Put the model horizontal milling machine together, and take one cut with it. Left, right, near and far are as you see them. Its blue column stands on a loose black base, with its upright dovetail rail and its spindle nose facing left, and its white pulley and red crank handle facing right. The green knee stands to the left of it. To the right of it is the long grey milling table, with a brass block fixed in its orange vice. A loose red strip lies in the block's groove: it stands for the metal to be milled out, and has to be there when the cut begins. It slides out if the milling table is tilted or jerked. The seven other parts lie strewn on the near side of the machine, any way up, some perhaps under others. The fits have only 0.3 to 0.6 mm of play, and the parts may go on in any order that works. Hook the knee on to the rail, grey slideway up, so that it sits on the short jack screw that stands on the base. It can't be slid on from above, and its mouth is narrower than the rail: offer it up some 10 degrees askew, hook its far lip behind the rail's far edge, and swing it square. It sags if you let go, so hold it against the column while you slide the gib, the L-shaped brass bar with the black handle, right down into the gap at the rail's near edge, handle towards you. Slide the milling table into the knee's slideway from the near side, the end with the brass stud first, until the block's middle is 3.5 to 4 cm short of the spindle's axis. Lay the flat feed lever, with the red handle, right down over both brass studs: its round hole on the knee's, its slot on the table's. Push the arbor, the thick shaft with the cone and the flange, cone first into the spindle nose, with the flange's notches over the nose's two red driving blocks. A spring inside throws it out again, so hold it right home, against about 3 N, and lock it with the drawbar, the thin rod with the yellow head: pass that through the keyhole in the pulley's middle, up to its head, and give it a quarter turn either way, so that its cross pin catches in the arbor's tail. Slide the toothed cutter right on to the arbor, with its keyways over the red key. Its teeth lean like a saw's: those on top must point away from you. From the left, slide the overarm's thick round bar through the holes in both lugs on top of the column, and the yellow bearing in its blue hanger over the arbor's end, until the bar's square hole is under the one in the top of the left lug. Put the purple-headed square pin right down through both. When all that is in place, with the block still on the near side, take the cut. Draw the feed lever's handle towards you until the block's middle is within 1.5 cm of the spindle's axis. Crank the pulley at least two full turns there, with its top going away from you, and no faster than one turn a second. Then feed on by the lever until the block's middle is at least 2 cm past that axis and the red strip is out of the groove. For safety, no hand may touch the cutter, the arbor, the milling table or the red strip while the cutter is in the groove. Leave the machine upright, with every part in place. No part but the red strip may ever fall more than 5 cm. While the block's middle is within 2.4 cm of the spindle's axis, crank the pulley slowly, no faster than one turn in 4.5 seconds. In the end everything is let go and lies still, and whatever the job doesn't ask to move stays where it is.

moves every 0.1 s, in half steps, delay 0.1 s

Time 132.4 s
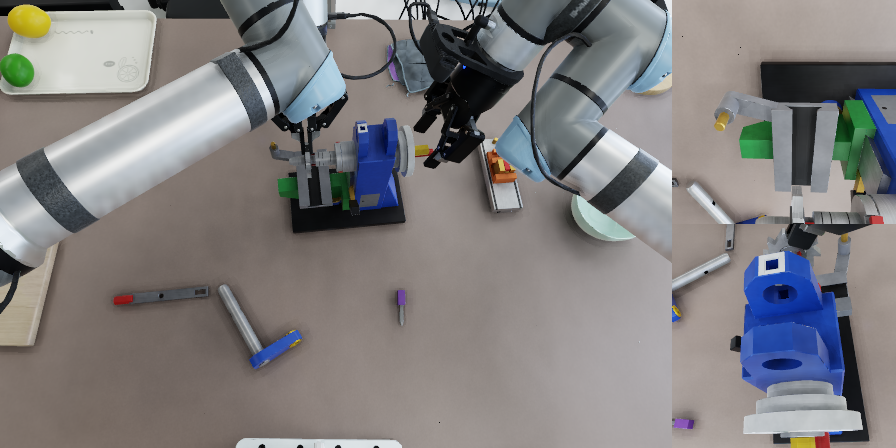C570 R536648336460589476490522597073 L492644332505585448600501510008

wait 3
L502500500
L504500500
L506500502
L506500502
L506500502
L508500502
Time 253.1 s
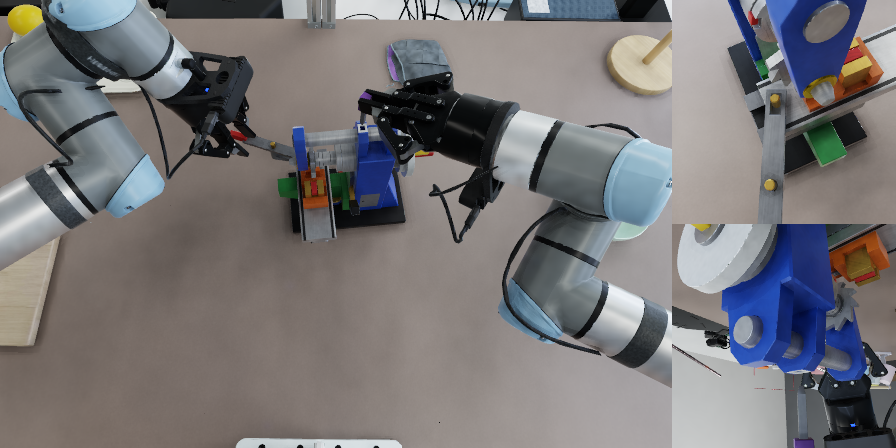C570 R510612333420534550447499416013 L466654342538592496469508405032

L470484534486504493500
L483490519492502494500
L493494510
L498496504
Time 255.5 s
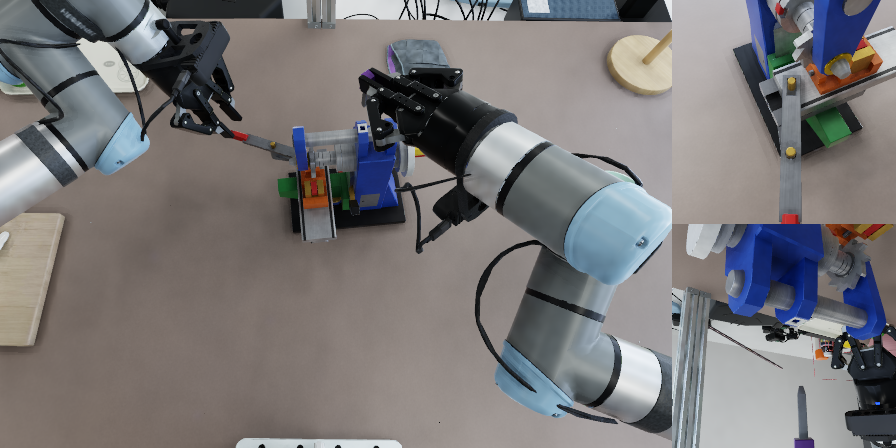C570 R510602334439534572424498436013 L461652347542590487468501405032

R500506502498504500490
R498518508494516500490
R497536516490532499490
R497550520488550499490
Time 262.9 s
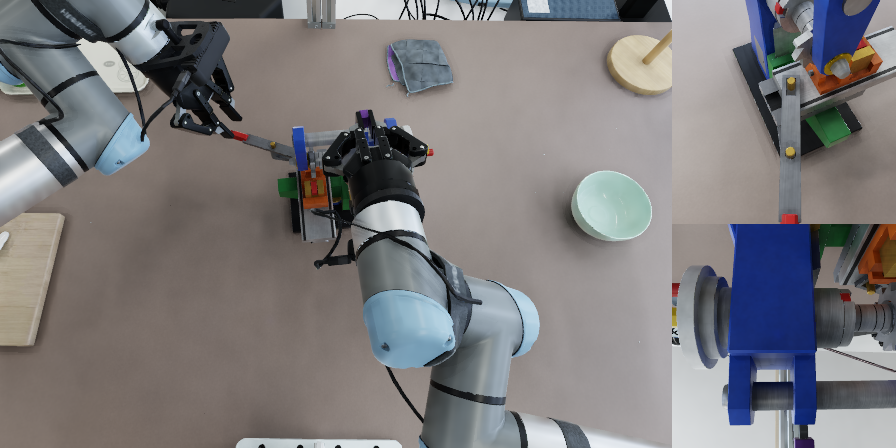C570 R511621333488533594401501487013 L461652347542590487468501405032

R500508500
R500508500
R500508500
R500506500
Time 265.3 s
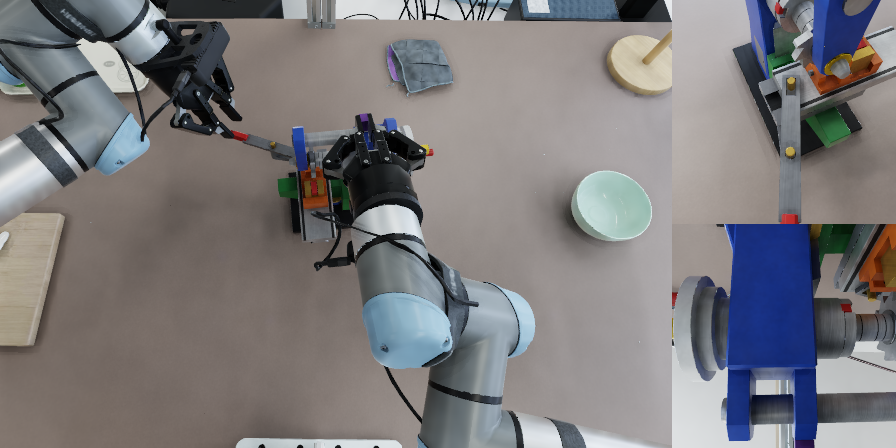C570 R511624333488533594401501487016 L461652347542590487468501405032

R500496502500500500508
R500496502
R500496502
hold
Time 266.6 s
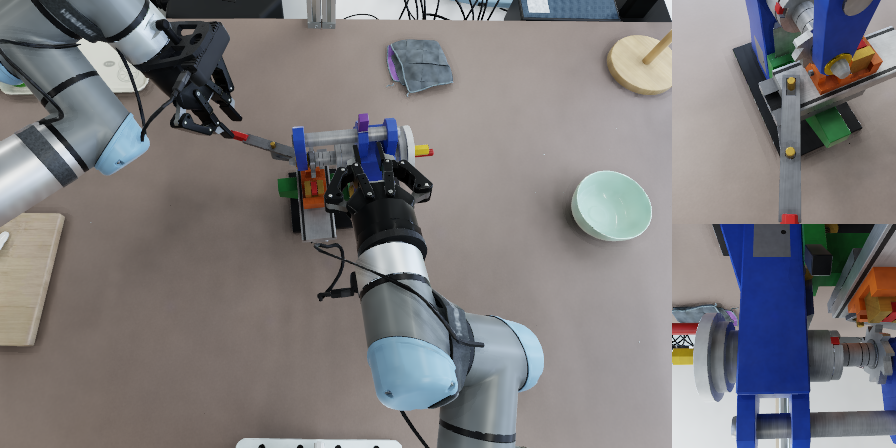C570 R512627323488533594401501487029 L461652347542590487468501405032

R505512476
R501508488
R502506492
R500504496
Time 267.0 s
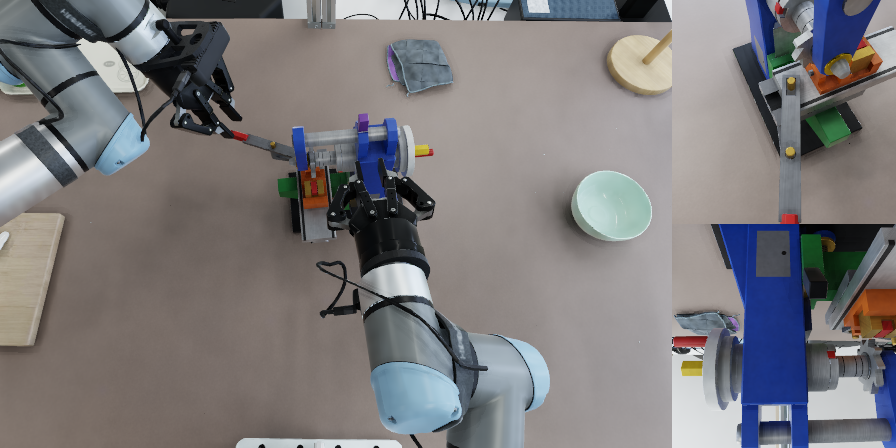C570 R513628319488533594401501487029 L461652347542590487468501405032

hold
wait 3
R510506505496502506500
R535520516489504523500
R568536530477506547500
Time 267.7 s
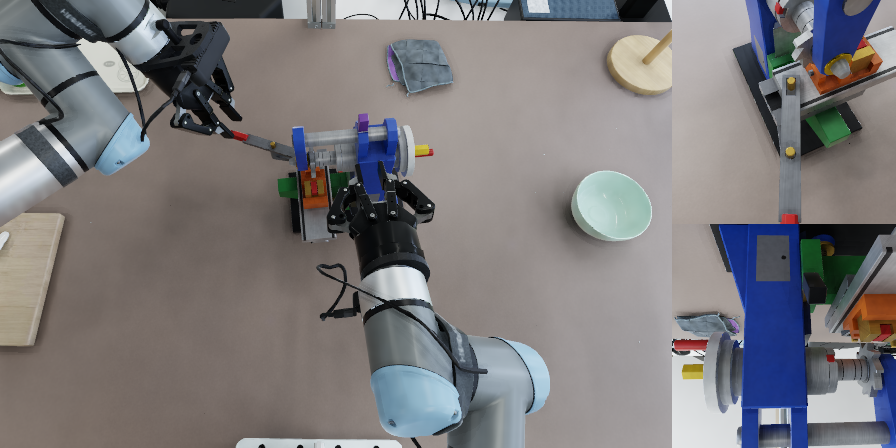C570 R513629318488534593401500487029 L461652347542590487468501405032

R605548542464510572500
R633552545453512593500
R646546538446514605500
R648532524444514605500
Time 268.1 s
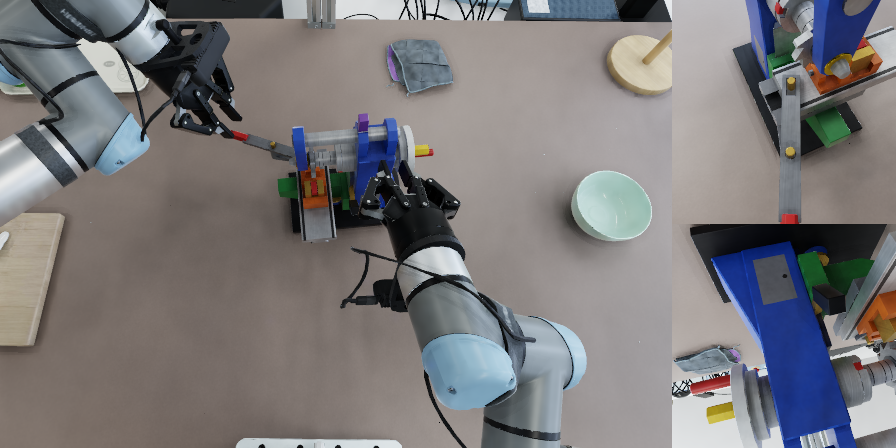C570 R524635323481542589404473492029 L461652347542590487468501405032

R631516511447514595500
R602504500458510574500
R568498496473508550500
R540496496484504529500
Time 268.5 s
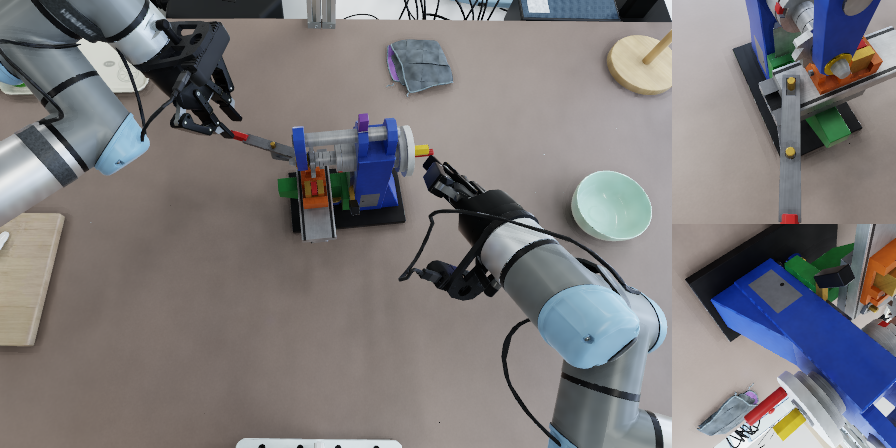C570 R540638325468550580422438507029 L461652347542590487468501405032

R522496499491502515500
R510496499496500506500
R506496502
R502496502
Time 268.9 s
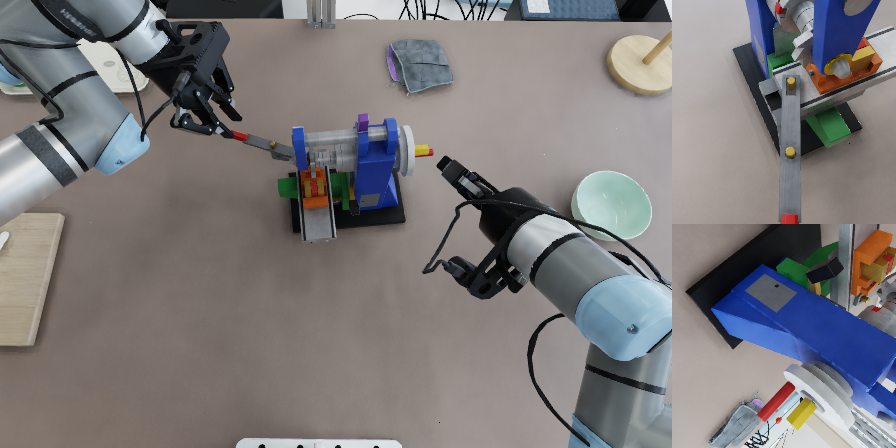C570 R543638324464551578428432511029 L461652347542590487468501405032

R502496502
hold
hold
R498504504498502506500
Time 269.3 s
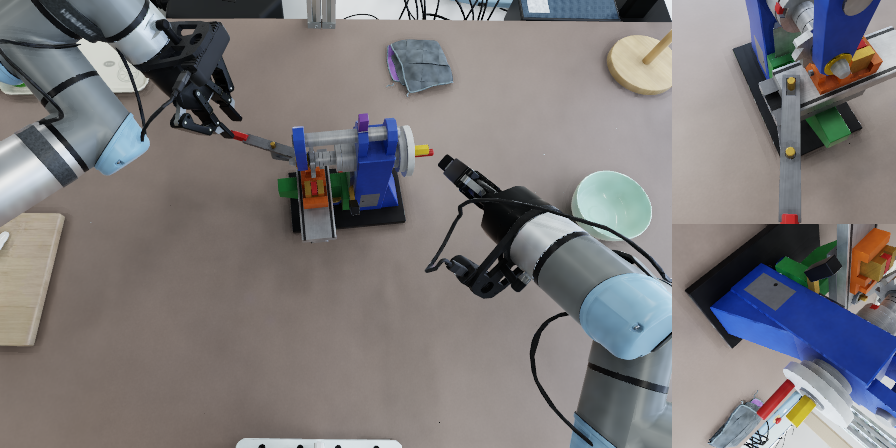C570 R544638324464551578428431511029 L461652347542590487468501405032

R497518510491504521500
R493536520482508541500
R492552533472512564500
R494562540463514582500
R502566544453514593500
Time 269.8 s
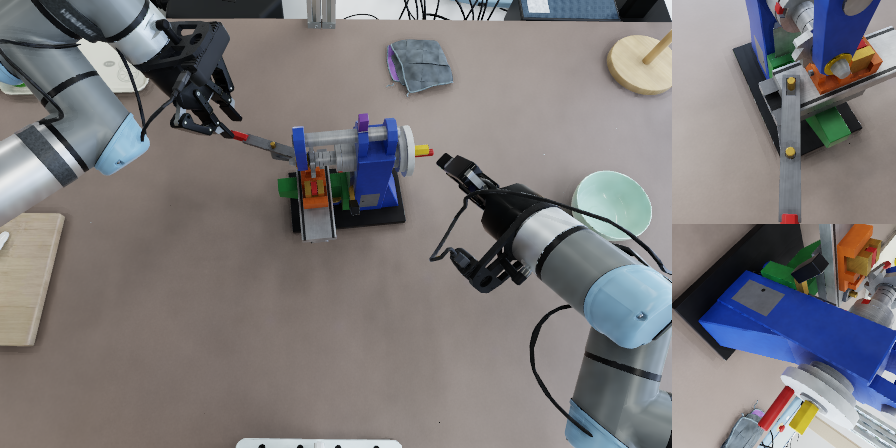C570 R543641327458550576440422518029 L461652347542590487468501405032

R510562541449514597500
R518552535447510593500
R524542527452508581500
R521528519461504560500
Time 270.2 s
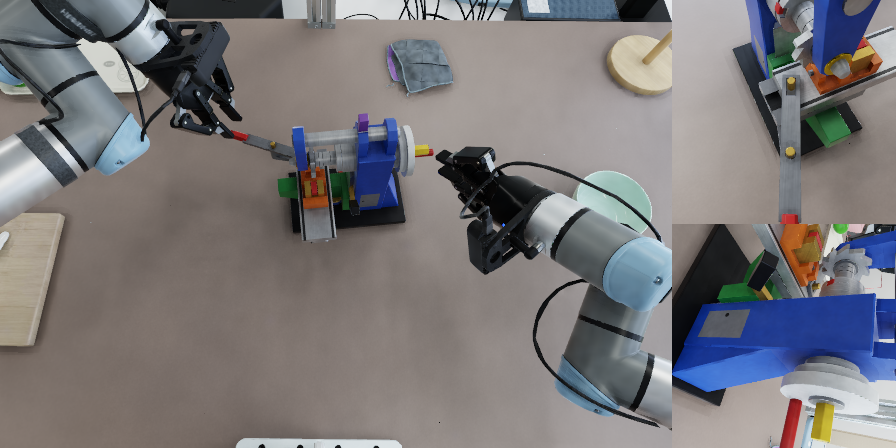C570 R544648332444545569475411537029 L461652347542590487468501405032

R517518511474502540500
R510510507485500523500
R504506504493500512500
R502504502496500506500
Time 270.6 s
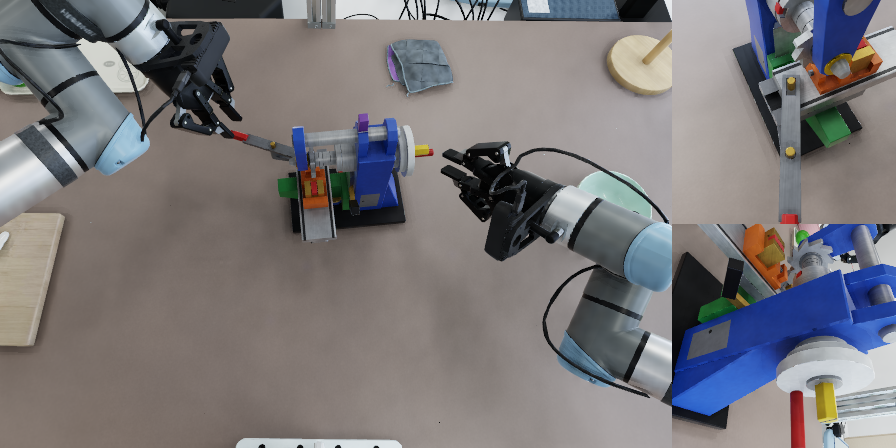C570 R546651333436541564493413549029 L461652347542590487468501405032

hold
hold
hold
hold
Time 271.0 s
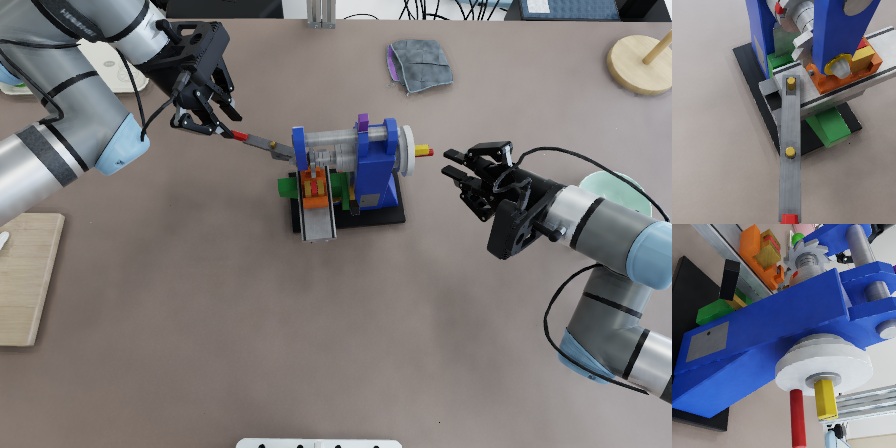C570 R546651333435540564495413550029 L461652347542590487468501405032

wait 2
R485512515
R456528545
R441536559
R449530553
R464520538
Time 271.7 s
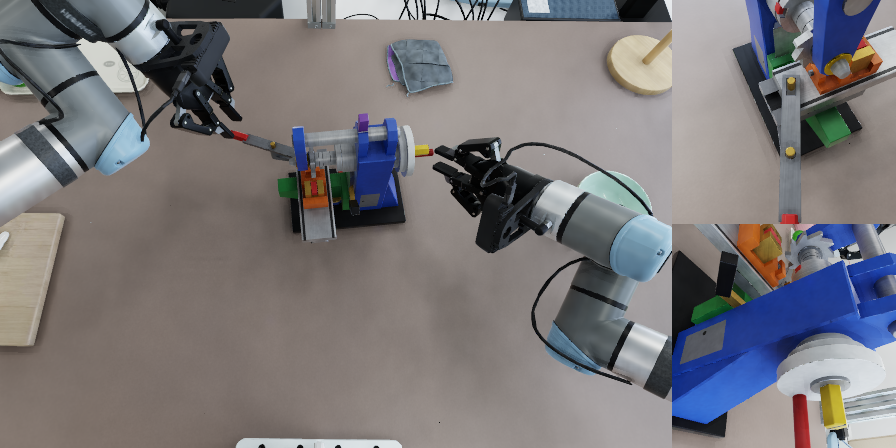C570 R543654337435541564495413550029 L461652347542590487468501405032

R479510521
R491504511
R496502504
hold
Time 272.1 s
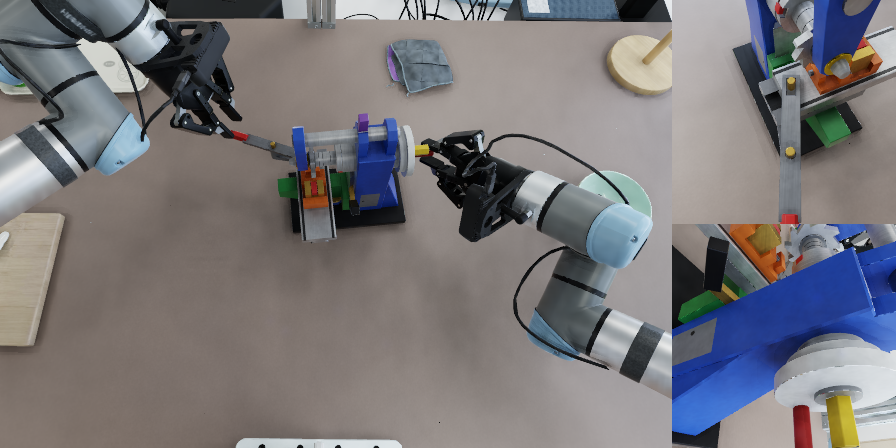C570 R539656341435541564495413550029 L461652347542590487468501405032

R502498496
R504498496
R504498496
R504498496
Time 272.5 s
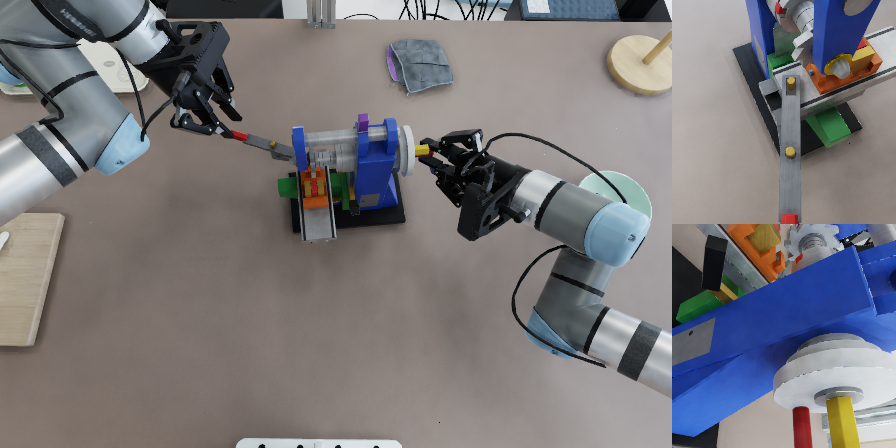C570 R539656341435541564495413550029 L461652347542590487468501405032

R502500496
R502500498
hold
hold
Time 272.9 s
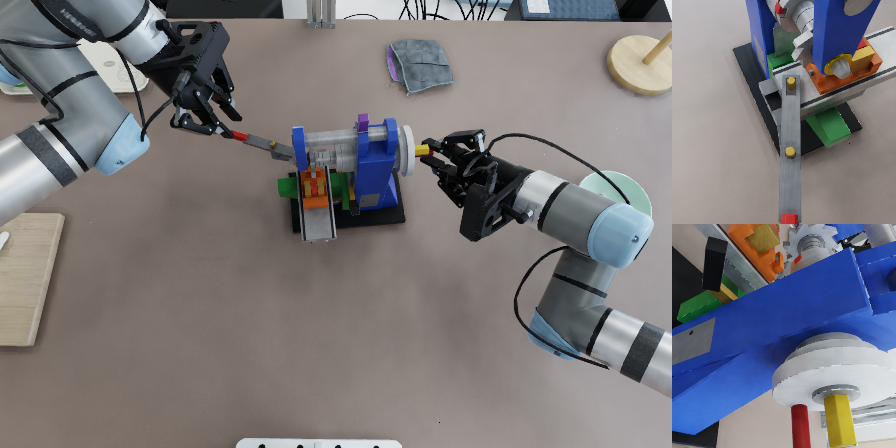C570 R539655341435540564495413550029 L461652347542590487468501405032

hold
R498502500500500500472
R498500500500500500472
R498500500500500500472
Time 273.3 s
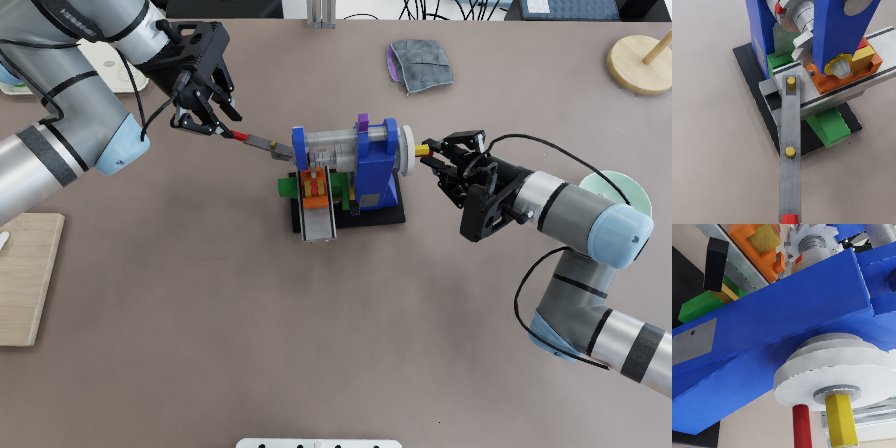C570 R539656341435541564495413550028 L461652347542590487468501405032

hold
R498500502500500500486
R498500502500500500488
R498500500500500500488
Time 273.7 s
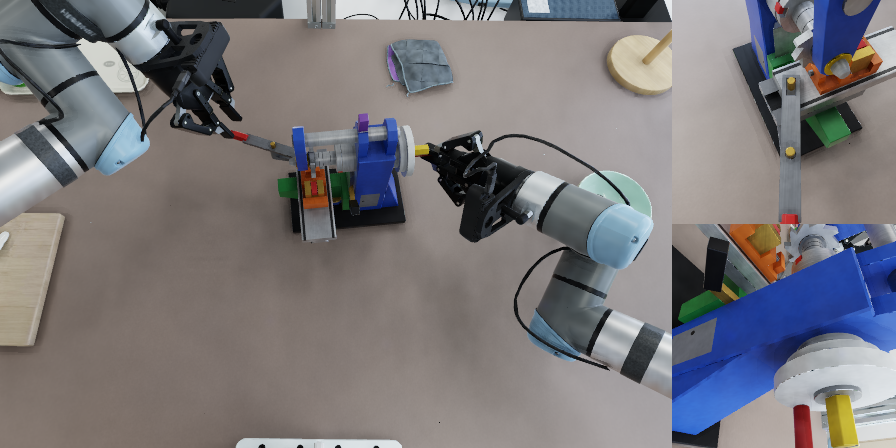C570 R539656341435541564495413550013 L461652347542590487468501405032

R500500500500500500488
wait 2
L500522502
L500560504
L500580502
L502570502
L502550500
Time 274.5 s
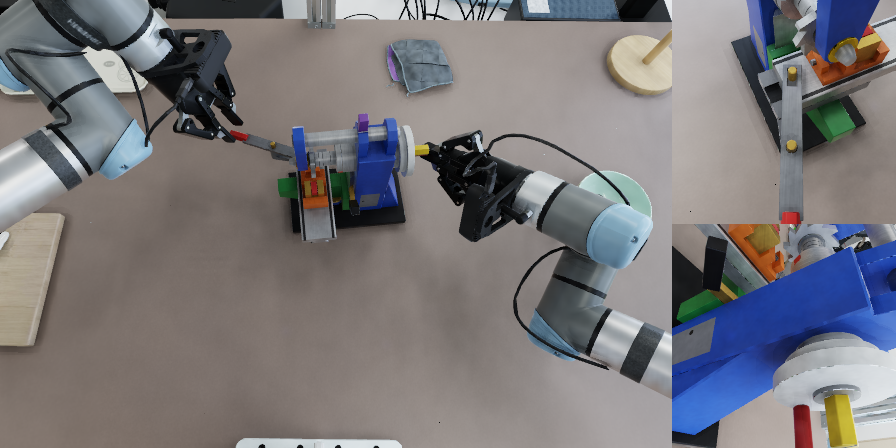C570 R539656341435540564495413550013 L461657348542590487468501405032

L502530500
L502516500
L502508500
L502504500
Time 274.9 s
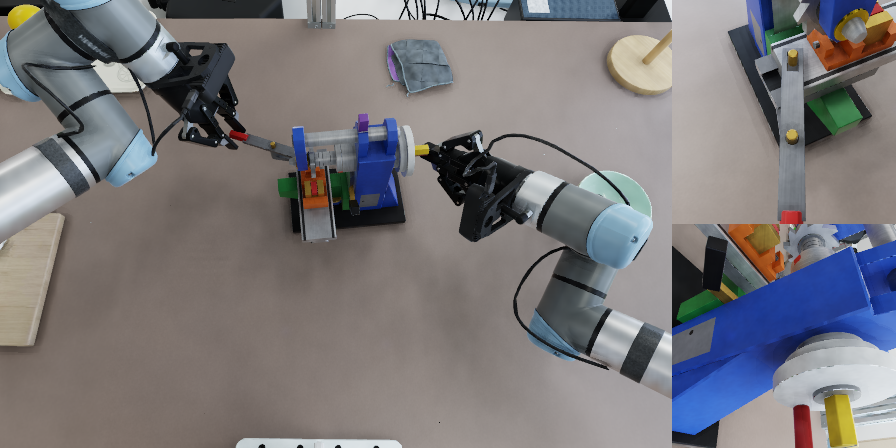C570 R539656341435540564495413550013 L461662348542590487468501405032

hold
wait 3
L500498494
L497498488500496502500
L497498482500488502500
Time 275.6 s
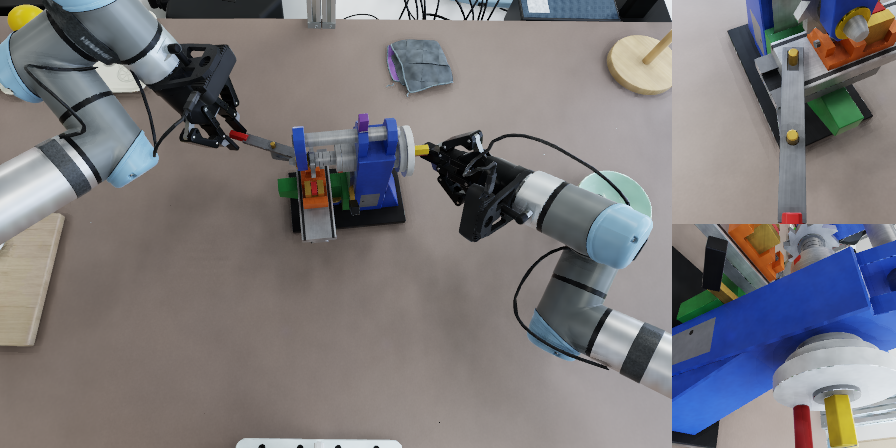C570 R539656341435540564495413550013 L461662348542590487468501405032

L495500480500480502500
L495502482500480500500
L495502484500476500500
L495502484500476500500
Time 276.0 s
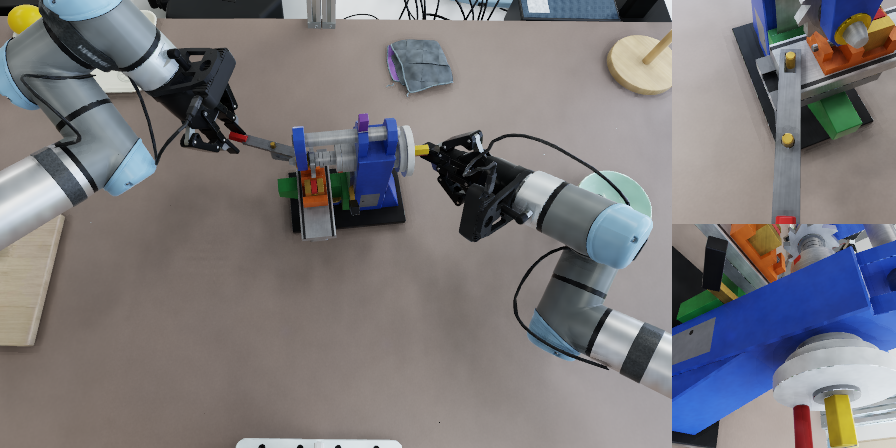C570 R539656341435540564495413550013 L461662346542590490474501404032

L497502484500476500500
L497500484500476500500
L497500484498476500500
L497500486498476500500
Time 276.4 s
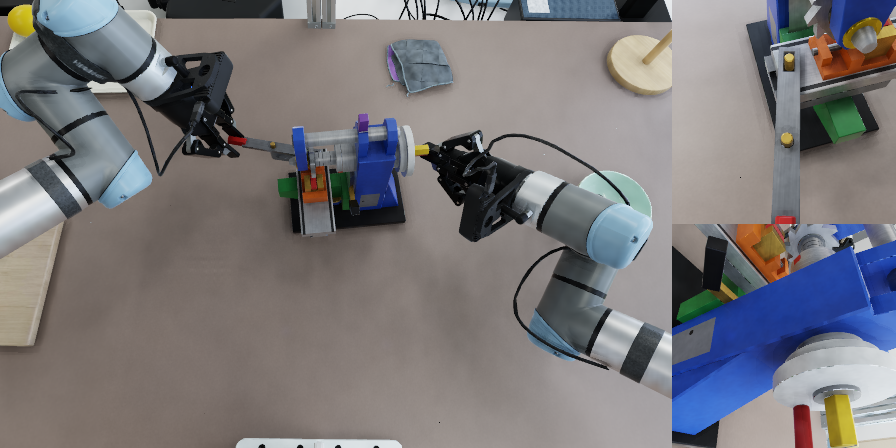C570 R539656341435540564495413550013 L461662344543590494483502401032

L497500486498480500500
L497500488500480500500
L499500488500482500500
L499500490500484500500
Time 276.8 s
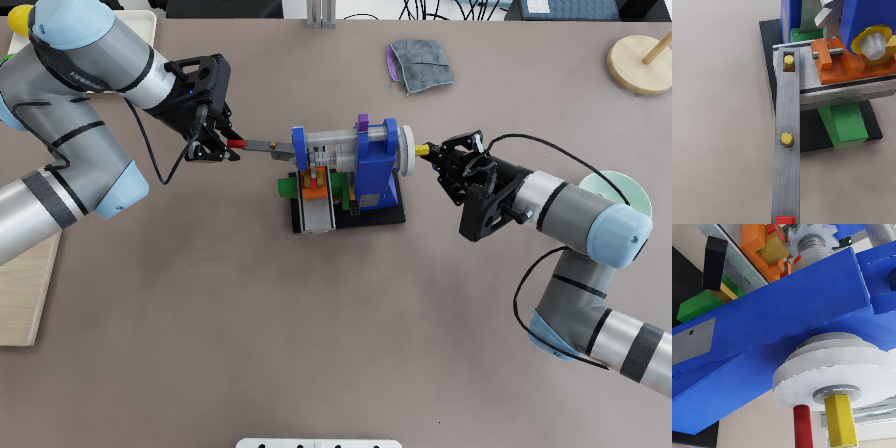C570 R539656341435540564495413550013 L461662343543590498492501400032

L499500490500486500500
L499500490500486500500
L497500490500488498500
L499500490500488498500
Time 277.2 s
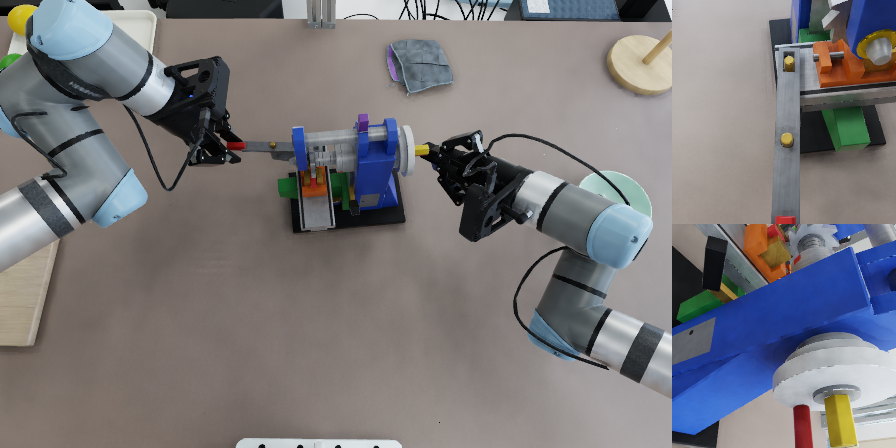C570 R539656341435540564495413550013 L461662342543590500499501400032

L500500492500486500500
L500500492500486500500
L500500492500486500500
L499502490500486500500
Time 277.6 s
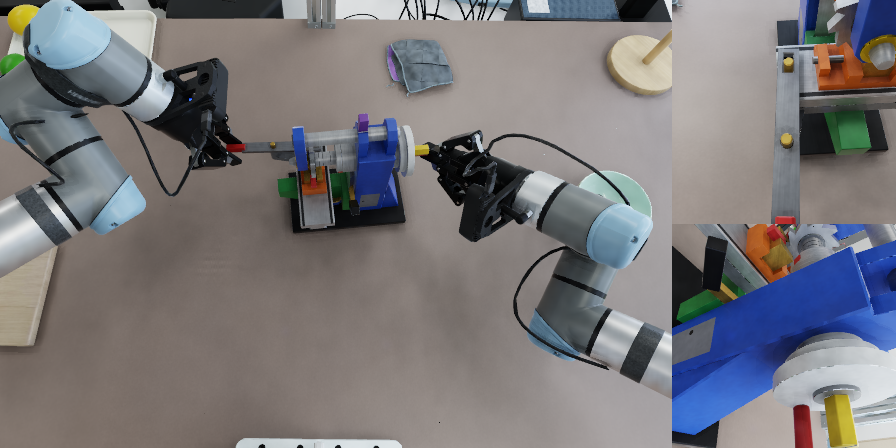C570 R539656341435540564495413550013 L461662341543590503504501400032

L497502490500486500500
L498502492500490500500
L498500494500494500500
L498500496
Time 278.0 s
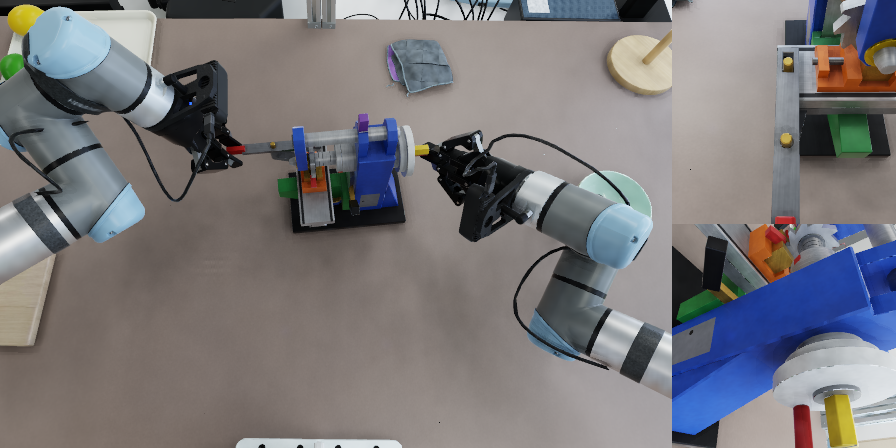C570 R539656341435540564495413550013 L461662340543590505510501400032

hold
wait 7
R500502494
R501504490
R501504484
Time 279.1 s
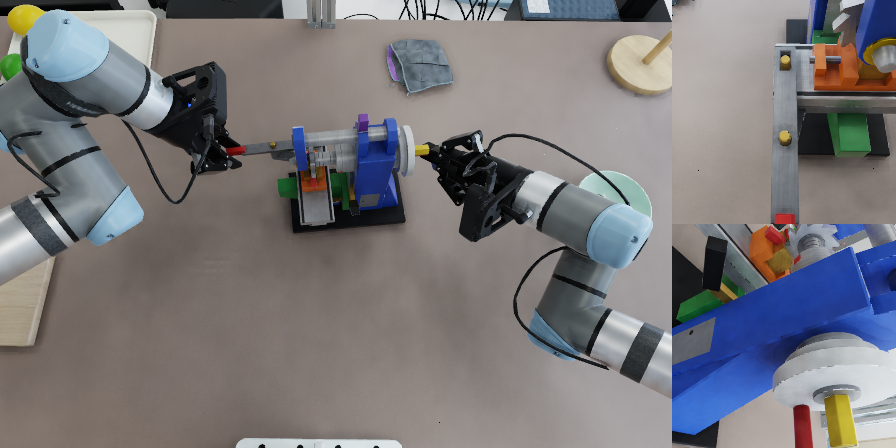C570 R539656341435540564495413549013 L461662339543590506511501401032

R503504480
R503504476
R503502476
R503500476
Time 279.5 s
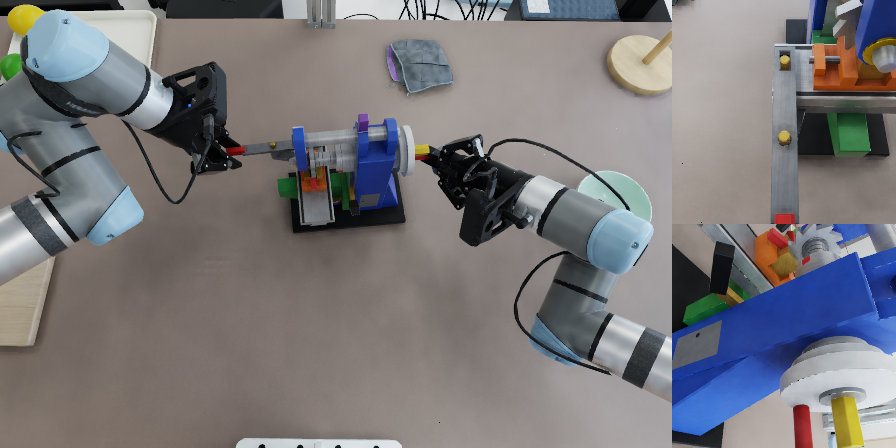C570 R539656339435540564495413550013 L461662339543590506511501401032

R503498476
R503496476
R503494476
R503492476
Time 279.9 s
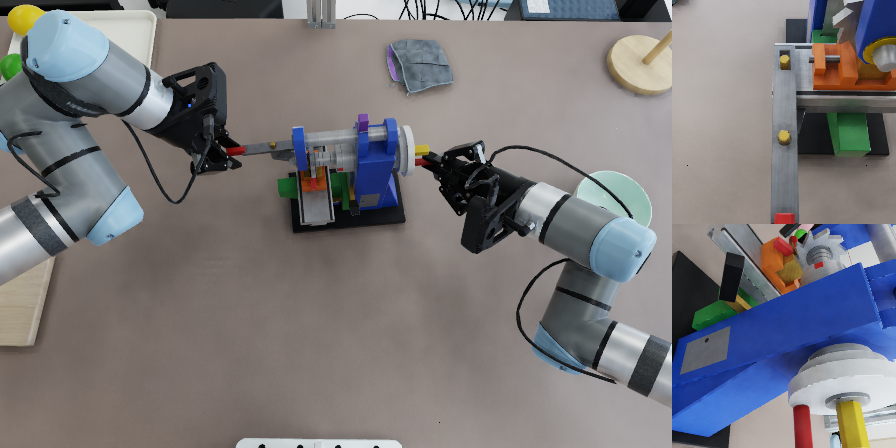C570 R540656337435541564495413550013 L461662339543590506511501401032

R503490476
R503488478
R503486480
R503484480
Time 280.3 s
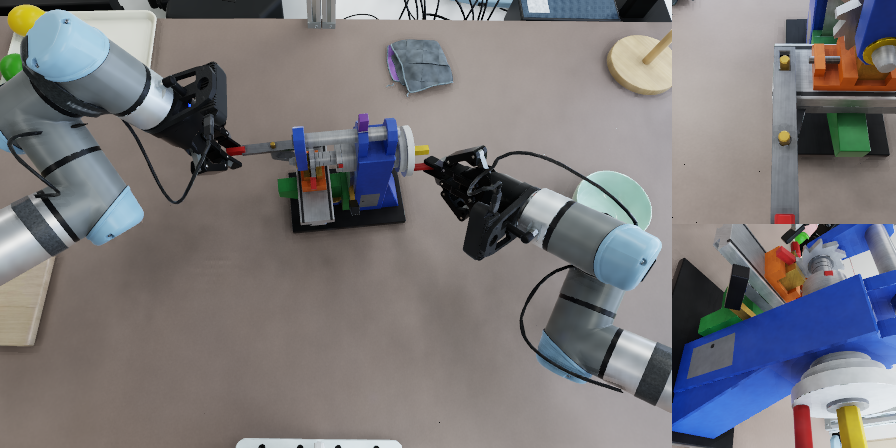C570 R540655334435541564495413550013 L461662339543590506511501401032

R501482482
R501482484
R501480484
R501478486
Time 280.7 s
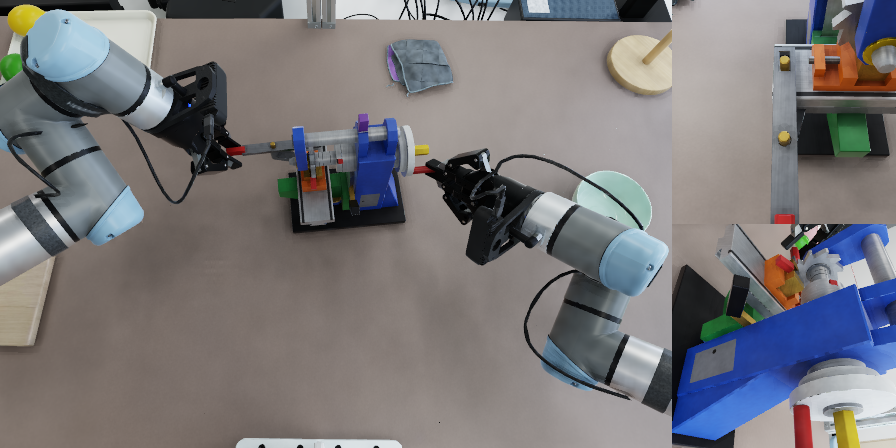C570 R540654332435541564495413550013 L461662339543590506511501401032

R501478488
R501476490
R502476492
R500474494
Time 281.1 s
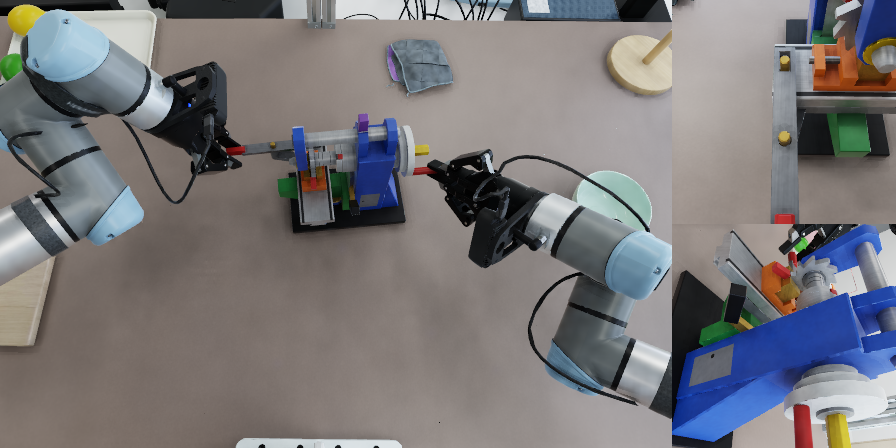C570 R540651331435541564495413550013 L461662339543590506511501401032

R500474496
R500472498
R500472500
R500472502
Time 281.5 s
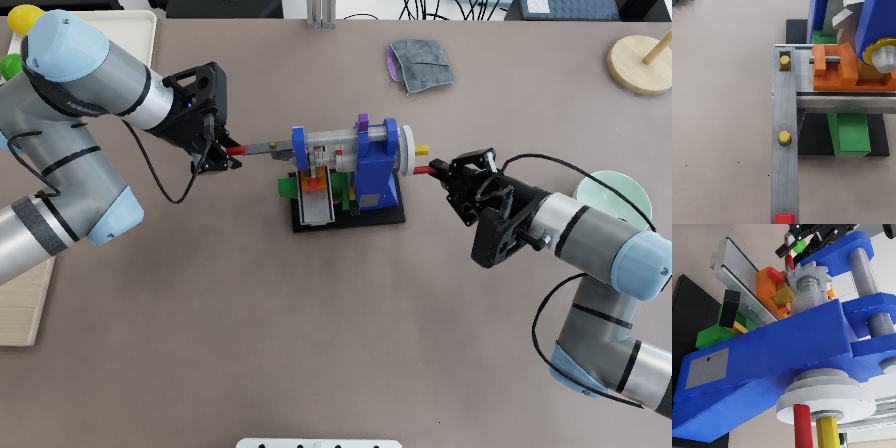C570 R540649330435541564495413550013 L461662339543590506511501401032

R500472504
R498472506
R498472508
R499474510
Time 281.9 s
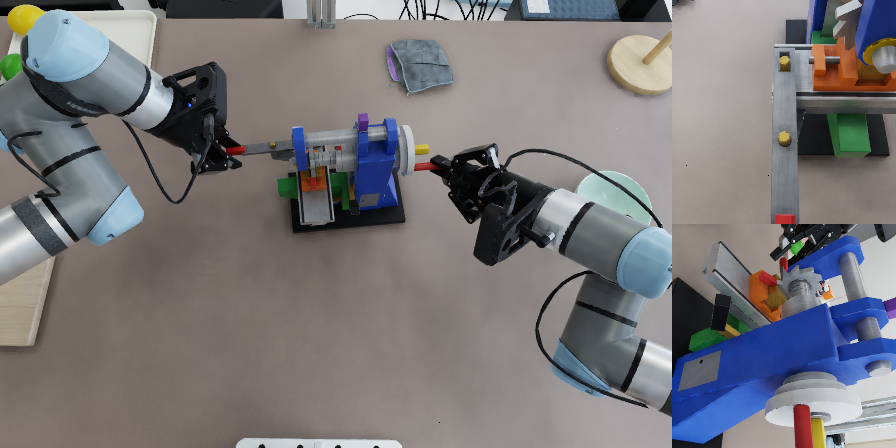C570 R540646330435541564495413550013 L461662339543590506511501401032

R499474510
R499476512
R499476514
R499478516
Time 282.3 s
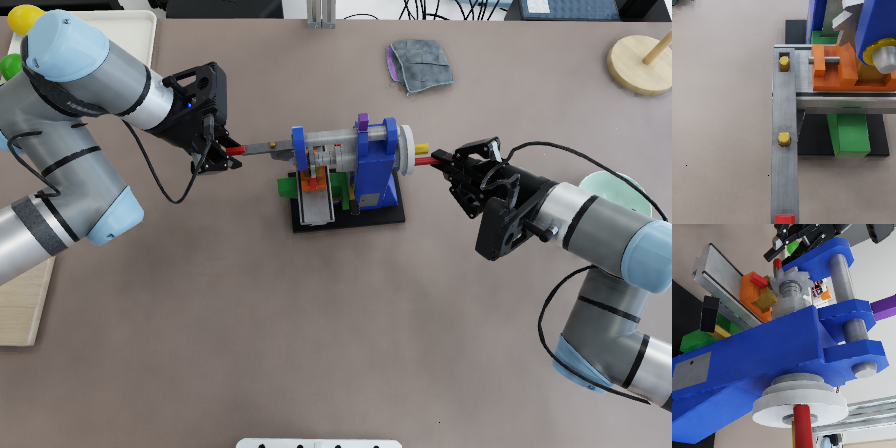C570 R540644331435541564495413550013 L461662339543590506511501401032

R499480518
R497482518
R497484520
R497488520
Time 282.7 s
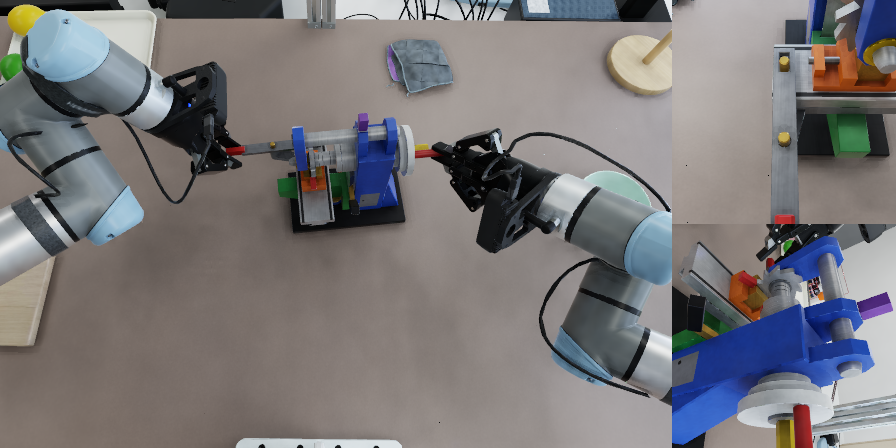C570 R540642333435540564495413550013 L461662339543590506511501401032

R497490520
R497492522
R497494522
R497496522
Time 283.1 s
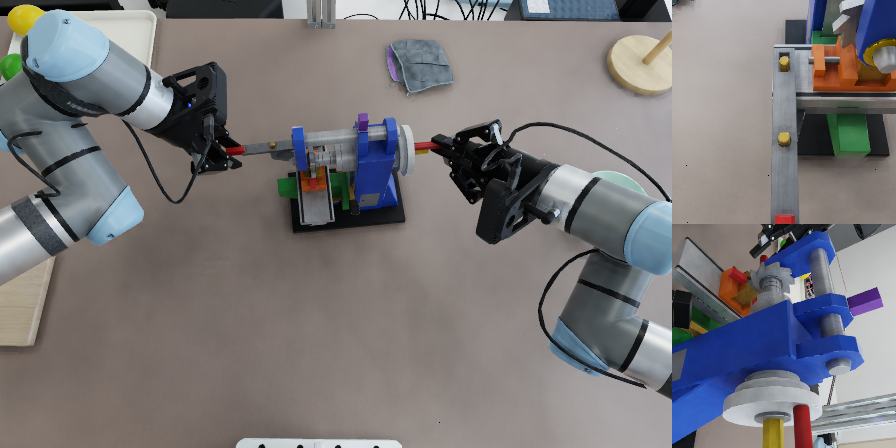C570 R540640336435540564495413549013 L461662339543590506511501401032

R497498522
R497500520
R499502520
R499504520
